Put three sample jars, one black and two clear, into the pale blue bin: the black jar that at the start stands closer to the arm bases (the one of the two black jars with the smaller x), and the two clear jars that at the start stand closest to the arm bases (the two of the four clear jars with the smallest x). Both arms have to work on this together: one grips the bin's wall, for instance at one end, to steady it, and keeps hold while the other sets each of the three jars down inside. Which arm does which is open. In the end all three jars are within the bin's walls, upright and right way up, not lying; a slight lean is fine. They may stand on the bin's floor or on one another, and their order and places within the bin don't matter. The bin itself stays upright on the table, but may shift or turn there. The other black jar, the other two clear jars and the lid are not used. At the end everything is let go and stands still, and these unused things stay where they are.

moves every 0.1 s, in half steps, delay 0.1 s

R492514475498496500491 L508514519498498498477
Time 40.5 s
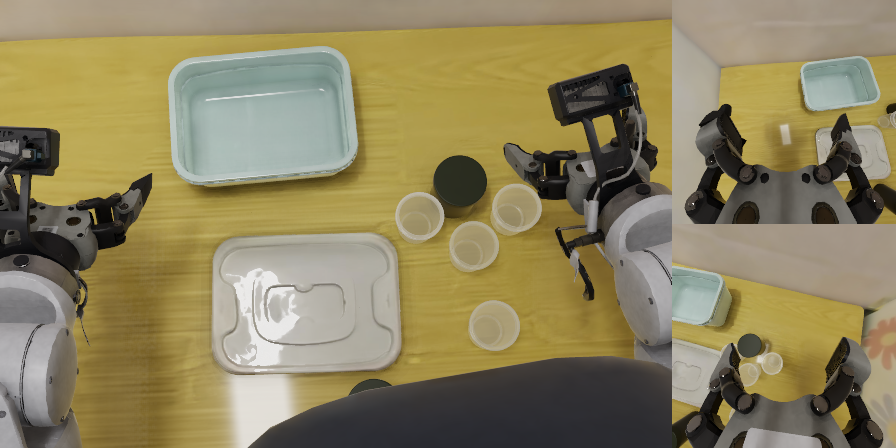C576 R560704329478560577596499529121e588696208 L439696314502557582600500498121e447692191

R483528448496492500491 L516530538496498496477
R486526456496492500494 L519522532498500498485
R485524454496488500487 L516520536496498496464
R482526444494484497488 L521526546495496493466
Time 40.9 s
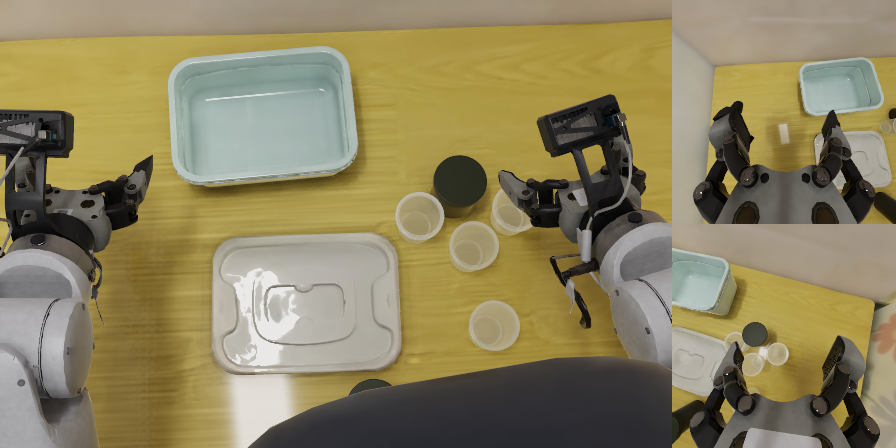C576 R557708322474561575594499534110e589695201 L441701320502559581600498499093e448692196

R483534432492484497492 L527532553493496493478
R481530432492482497490 L529530555493496493472
R479530430492480495491 L527528555493494491476
R481530432492480495494 L527528555493494491485
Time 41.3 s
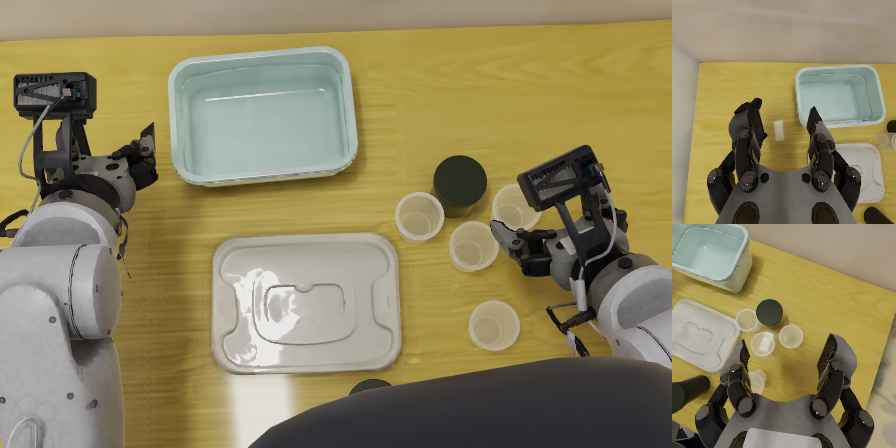C576 R553714309466565568589499545095e593691192 L446707329502563577600493503051e451692206

R479532430490480497500 L527528555495496491500
R479532430492480497500 L527528555495496491500
R479530431492482495500 L525530551493496493500
R488520457494490497500 L517516532
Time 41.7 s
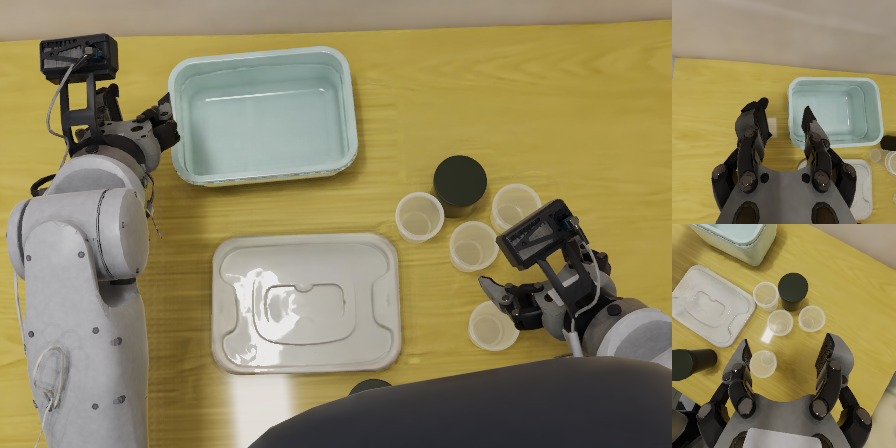C576 R548720294459570559582500558092e597686183 L451715341502568574599487508043e454690216

R489518467496492498500 L512514523498500498500
R488522465498492498500 L510518523
R488524463496490498500 L512520521498498496500
R489520467496492500500 L510516517
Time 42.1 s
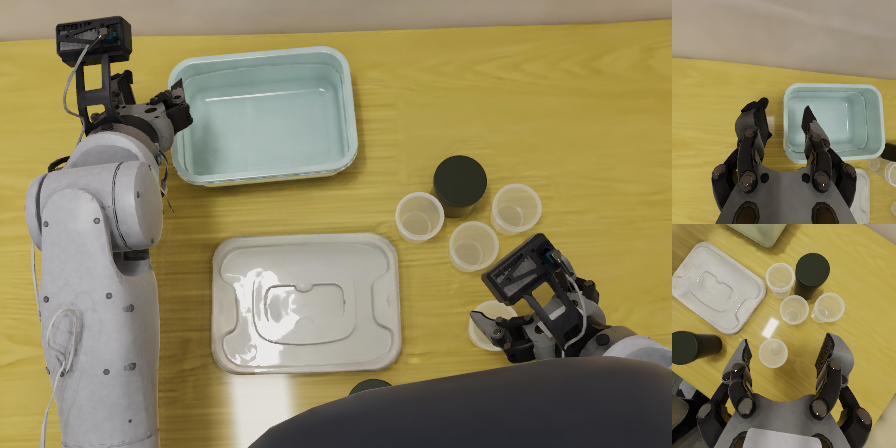C576 R547723289457571556579500562092e599683179 L452718345503568573599486509043e455689221

R492518477 L507514513
R496520481 L503514508
R497518486 L503512506
R497516488498498498500 L505510507
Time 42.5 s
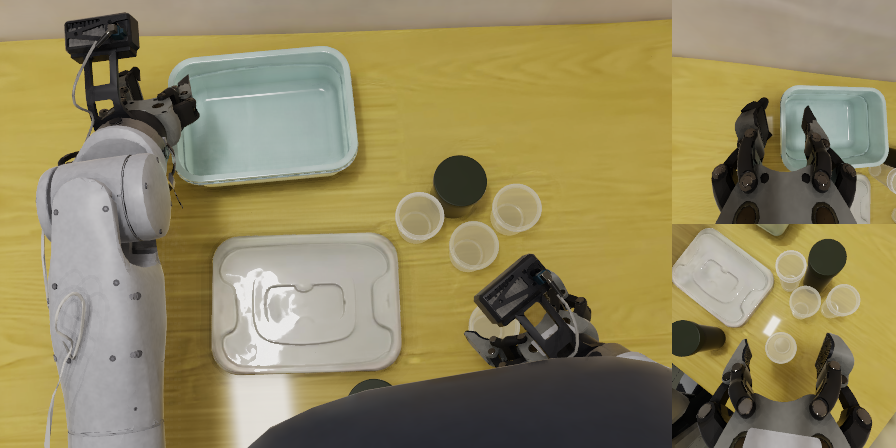C576 R545727285456572554577500563092e600681177 L453721347503568573598485509043e456689223

R497512490 L503506506
R497512494 L504506504
R498514496 L504508502
R498514496 L504508502
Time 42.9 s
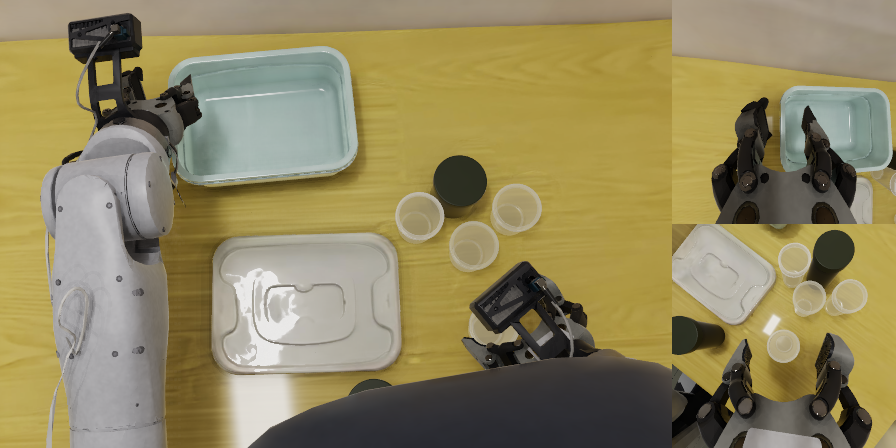C576 R545729284456572553577500564092e600680176 L453723348503568573598485510043e456688223

R498510496 L502506500
R498506496
hold
hold
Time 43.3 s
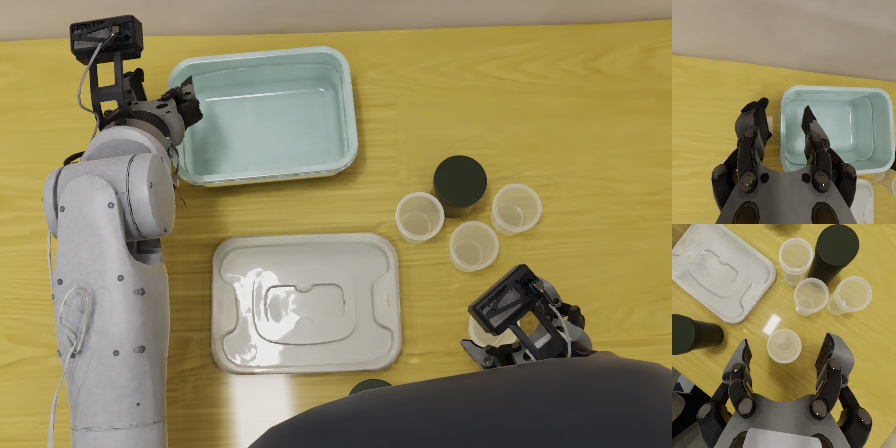C576 R545730283456572553577500564092e600680176 L453723348503568573598485510043e456688223

hold
R500518500500498502486 L502518500498500500491
R500530500500498502486 L502530500498500500491
R502534500500500500491 L502532500500500500494
R500526502 L502526500
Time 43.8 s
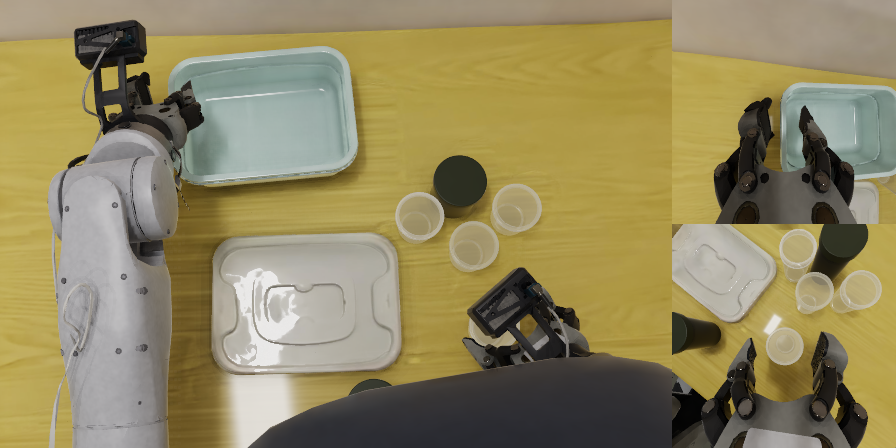C576 R545734283455572553576501565079e600680176 L454727348503569573598485510035e456688223

R500514500 L502518498
R500510502 L502514498
R500512502 L502512500
R500514502 L502514500
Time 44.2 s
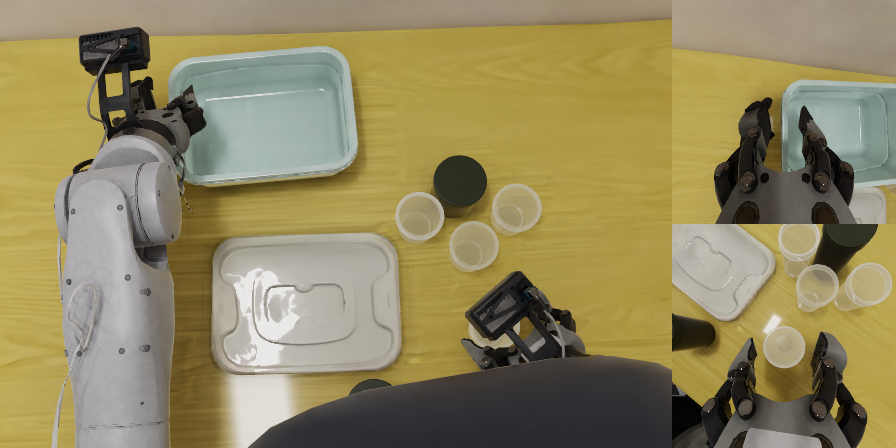C576 R545738283455572553576500565079e600681176 L454731348503568573598485510034e456689223

R500514502 L502516500
R500514504 L502516500
R500512502 L500512500
R498504502500500500460 L500506500498500498466
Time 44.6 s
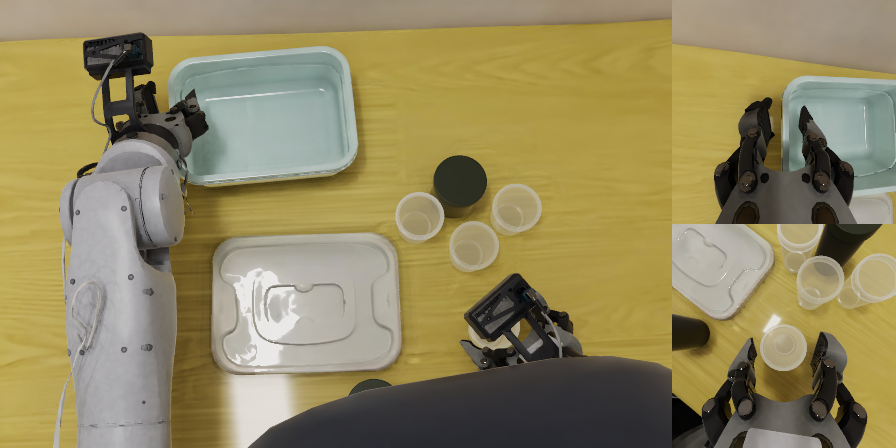C576 R545741283455572553576500564079e600681176 L454734348503568573598485510034e456689223

R498500502500500500460 L500502500498500498466
R498500502500500500460 L498498502500500500479
R500500502500500500460 L500498502500500500493
R500500502500500500460 L500498502500500500493
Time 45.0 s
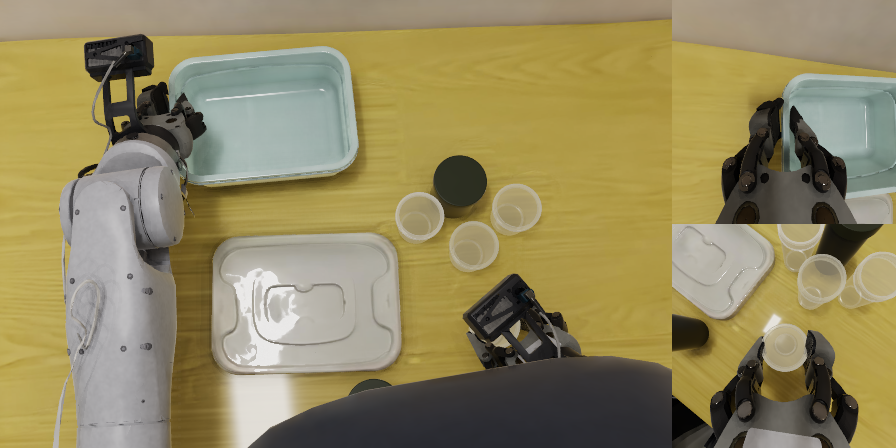C576 R545741283455572553576500565052e600681177 L454734348504569572598485510008e456688223

R500500502500500500460 L498498502500500500493
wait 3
R498480502
R496460502
R472442521502496500490
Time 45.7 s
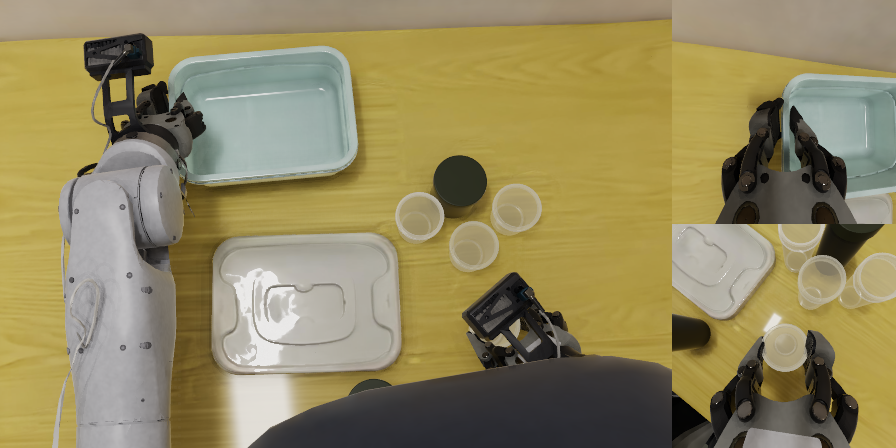C576 R544739283455572552576501565052e600682178 L454734348504569572598485510008e456688223

R452442535502494500490
R439444546504492502490
R439454546504490502490
R441460546502490502490
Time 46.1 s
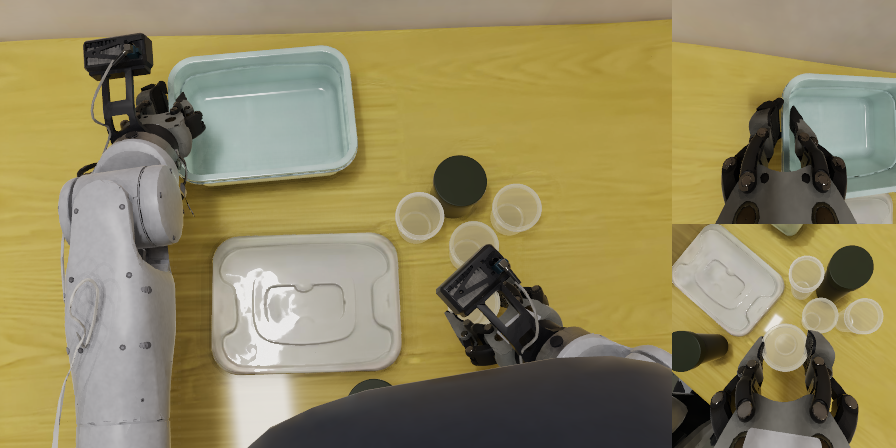C576 R534729290452573550573501569052e596688187 L454734348504569572598485510008e456688223

R441466546502488500490
R441468548504486500490
R441472546502486502490
R441474546502486502490
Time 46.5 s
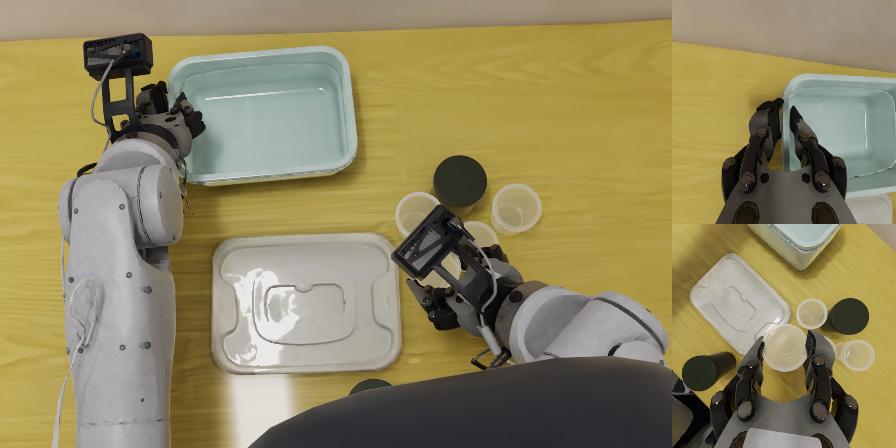C576 R523723298448573545566501575052e590694201 L454734348504569572598485510008e456688223

R441476548502484500490
R441476548502484500490
R442478552502484502490
R441480550502482502490
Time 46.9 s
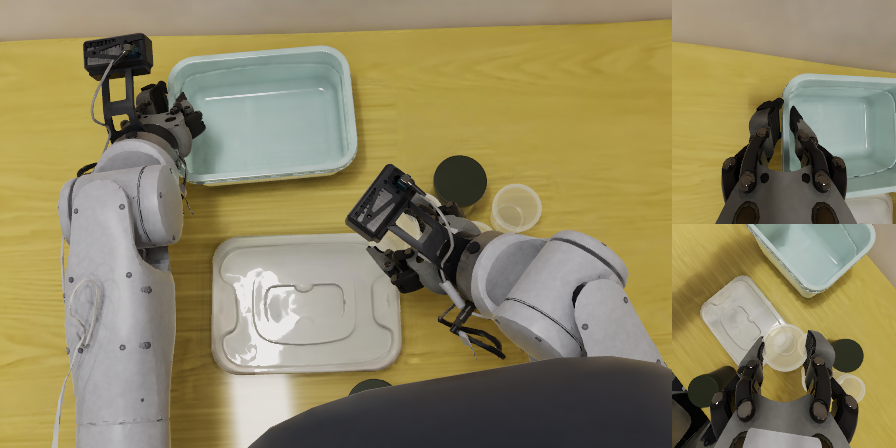C576 R511720307443572539557501582052e583696216 L454734348504569572598485510008e456688223

R443482550502482500490
R443484550502484500490e479488584
R442486552502484500490e481484585
R446488553502484498490
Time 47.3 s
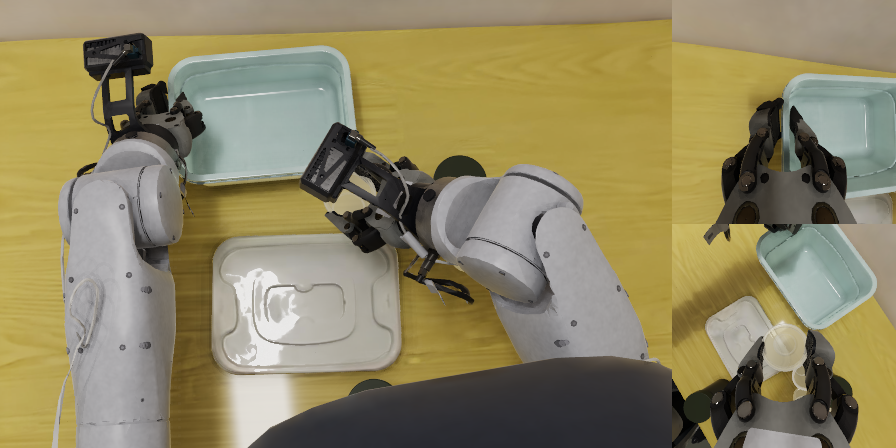C576 R501718315439572532548501588052e578695230 L454734348504569572598485510008e456688223

R446490553502484500490
R442492552500484502490
R444494553500486500490
R444498553502488500490
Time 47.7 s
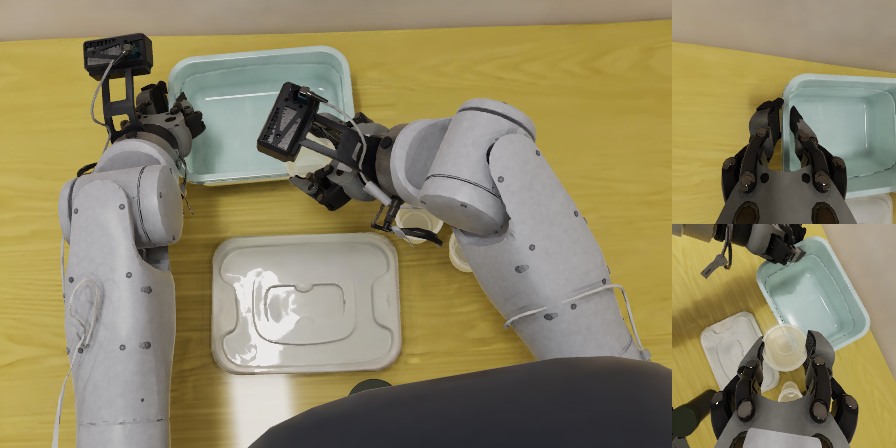C576 R489717326435572524536501593052e571690246 L454734348504569572598485510008e456688223

R442504552502488500490
R447508549500490500490
R467502531
R473508523500496500490
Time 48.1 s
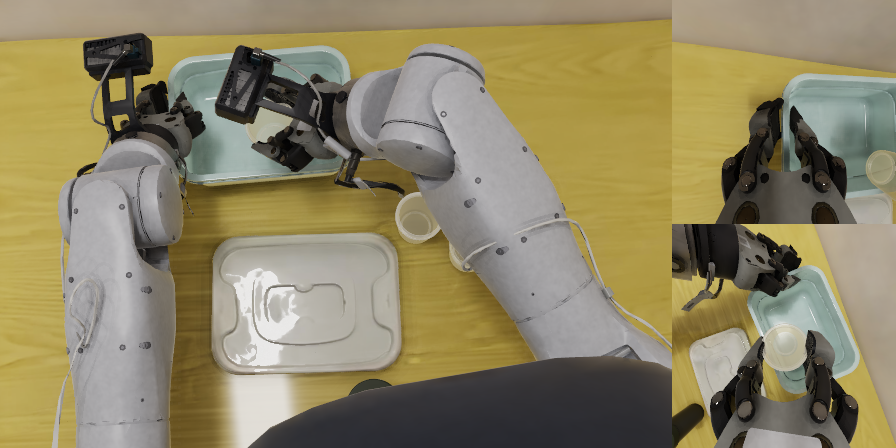C576 R480718335434572521530500595052e564683256 L454734348504569572598485510008e456688223

R473518525
R473518525500496498490
R476512520e489470531
R482512514e496476524
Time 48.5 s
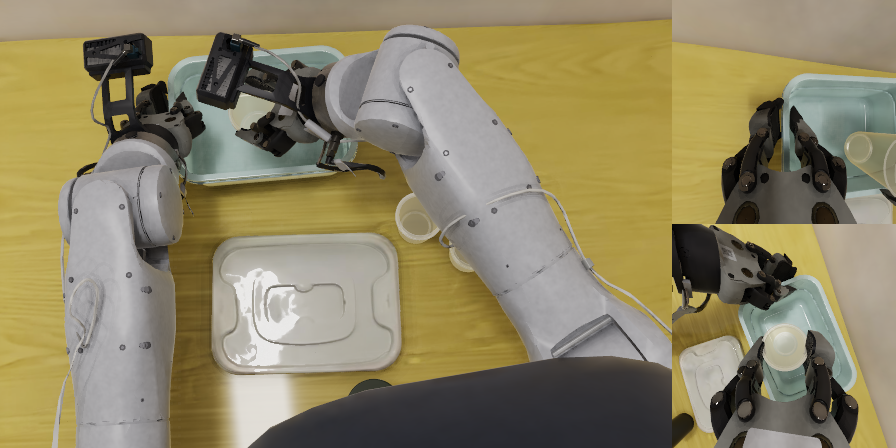C576 R474721339433572519528501596052e561678261 L454734348504569572598485510008e456688223

R493514511
R497516510
R493512507
R493508505
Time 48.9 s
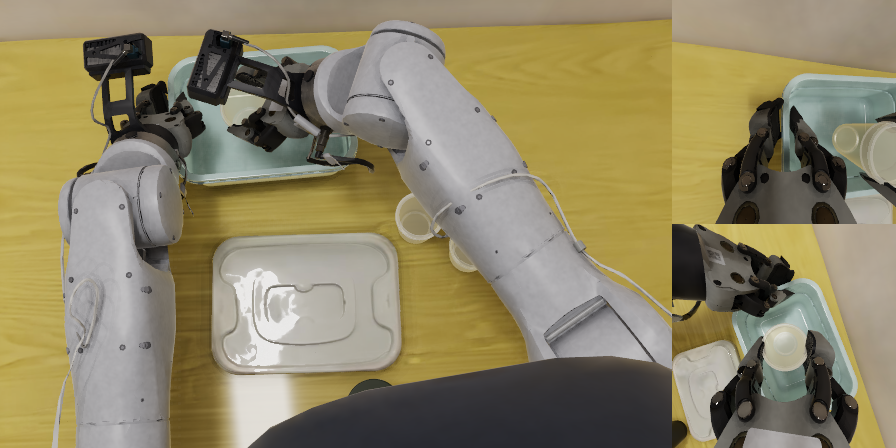C576 R473724341433572519527500596052e560676264 L454734348504569572598485510008e456688223

R496508504
R496510504
R496510502
R498506502
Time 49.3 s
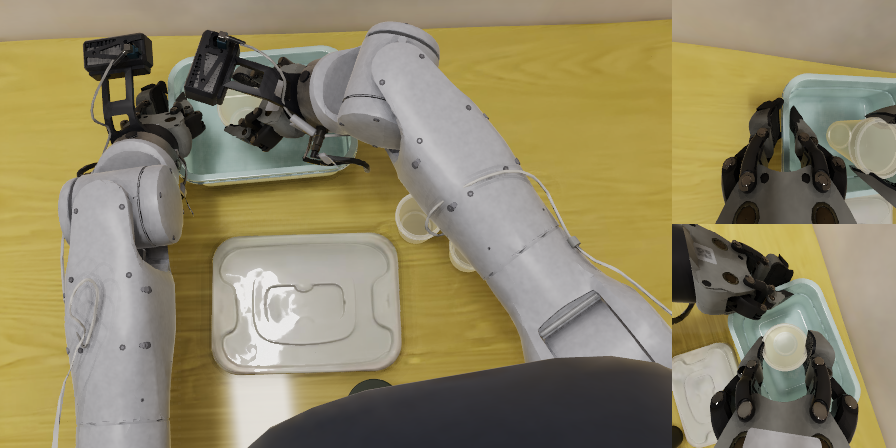C576 R472726341434572519528500596052e559675264 L454734348504569572598485510008e456688223

hold
hold
hold
hold
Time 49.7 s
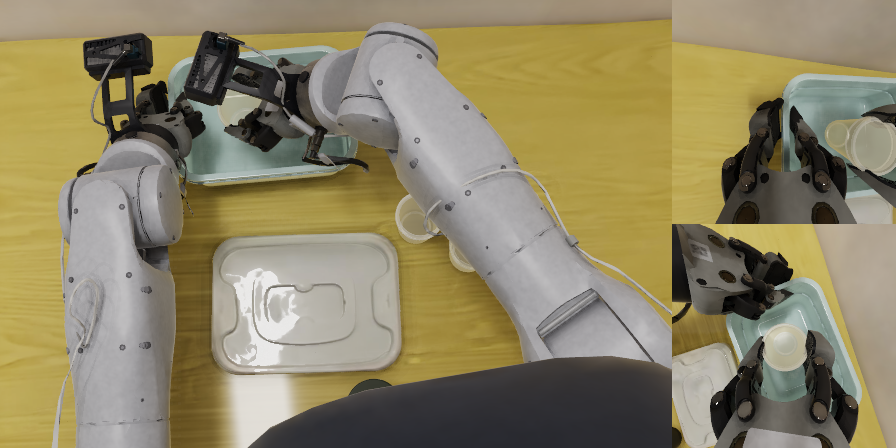C576 R472726341434572519528500596052e558674265 L454734348504569572598485510008e456688223

R494520503500498502490
R487536505
R492542503
R494524501
R496518502
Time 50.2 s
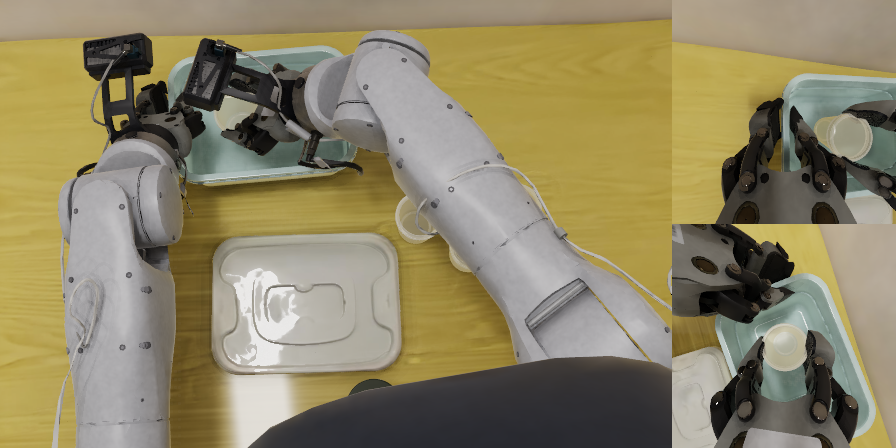C576 R470733342433572518527500596052e555671266 L454734348504569572598485510008e456688223

R494518503
R496520502
R496516502
R498512502
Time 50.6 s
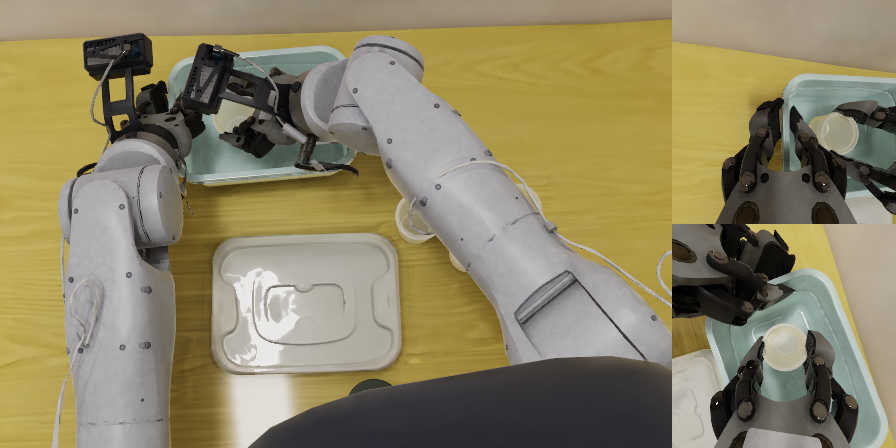C576 R469736343433572518527500596052e553669267 L454734348504569572598485510008e456688223

R498512502
R496512502
R498510502
R498506502500500498514
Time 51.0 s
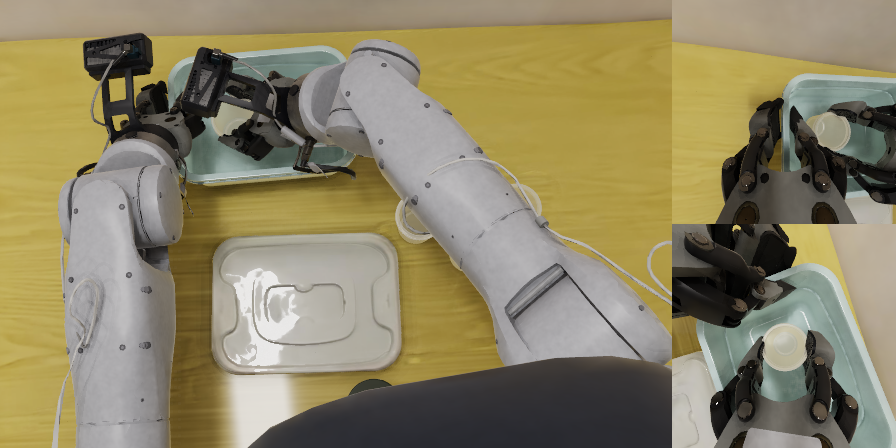C576 R468738343433572518527501596052e551667268 L454734348504569572598485510008e456688223

R500504502500500500513
R500502500500500500511
hold
hold
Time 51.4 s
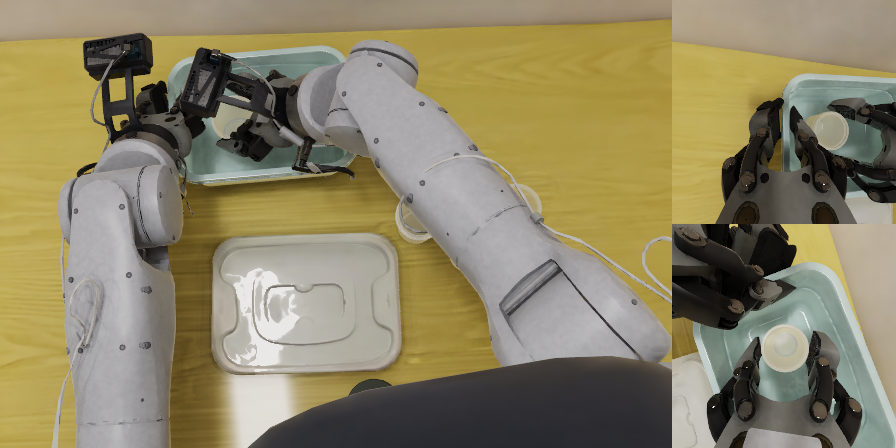C576 R468739343433572518526500596064e550666269 L454734348504569572598485510008e456688223

hold
hold
R506484499
R510466497
R514444497
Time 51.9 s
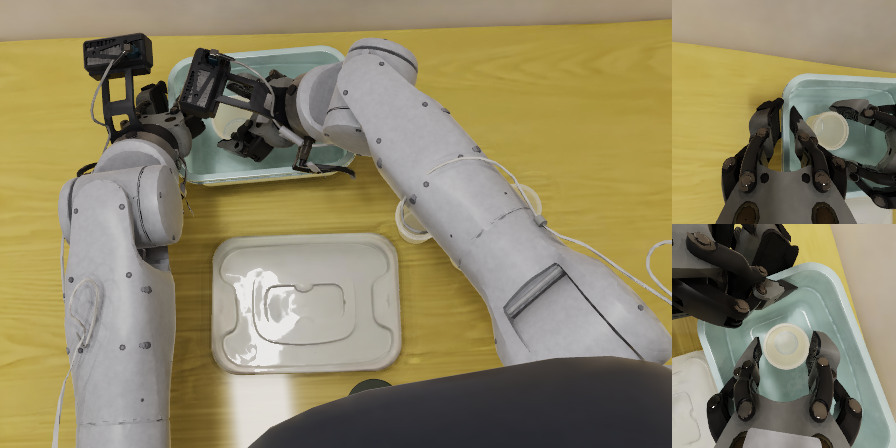C576 R469736342434573518526500597064e553669267 L454734348504569572598485510008e456688223

R519434494
R527446473500502502506
R533464453500502500506
R531486453
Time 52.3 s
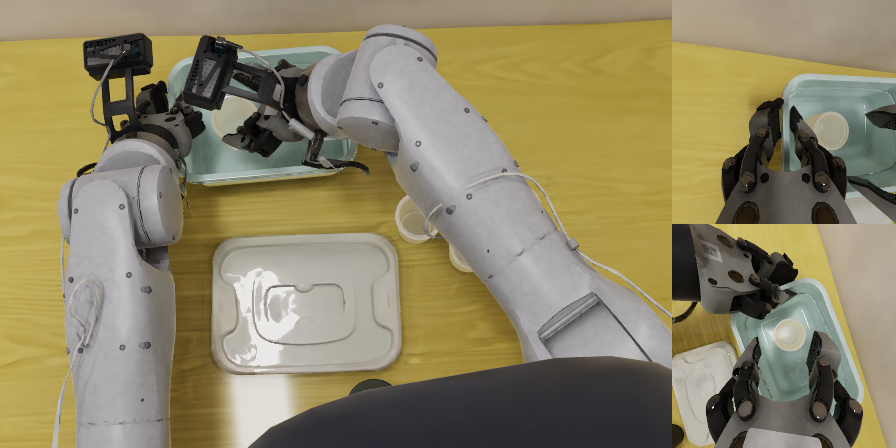C576 R474725337434573518527500596069e560677262 L454734348504569572598485510008e456688223

R529490451500502498510
R532492443498502496509
R533494433498500496506e543536456
R522498458e531522473
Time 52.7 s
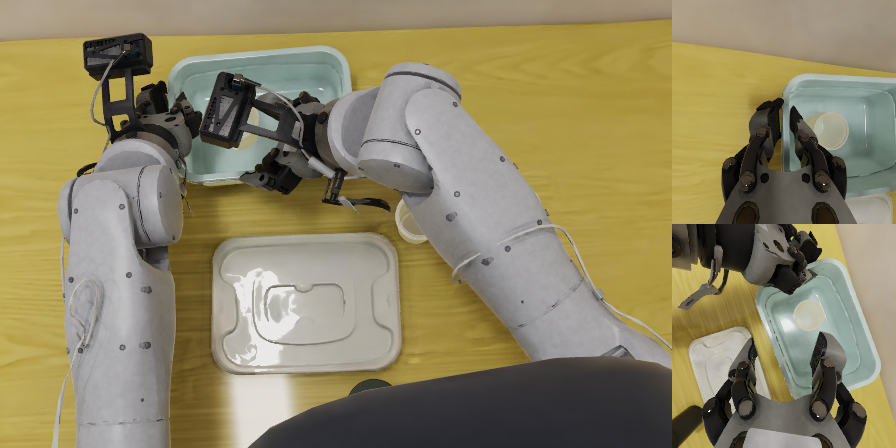C576 R479723327436574518527500596077e566685254 L454734348504569572598485510008e456688223

R525500456498500496509
R530498443497502494508
R531498431497502494505
R521500456
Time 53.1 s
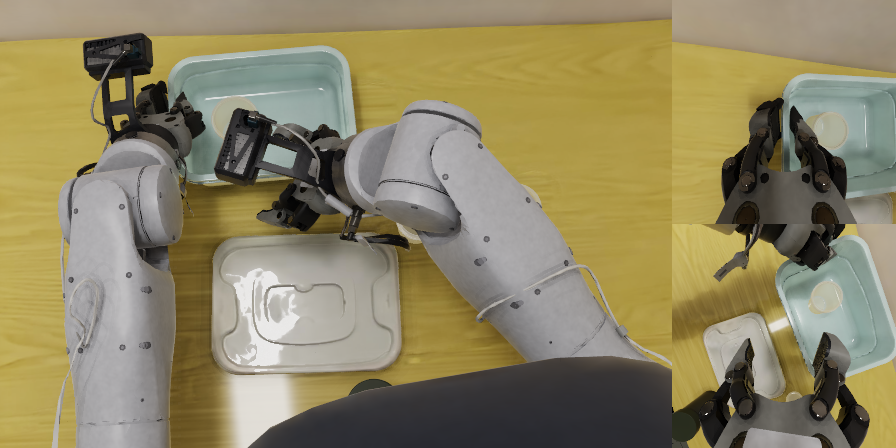C576 R485722315439578518528500596086e572690246 L454734348504569572598485510008e456688223

R521502454499502494509
R528500443499502492509
R529500429497500492506e547510473
R521502456e543500492
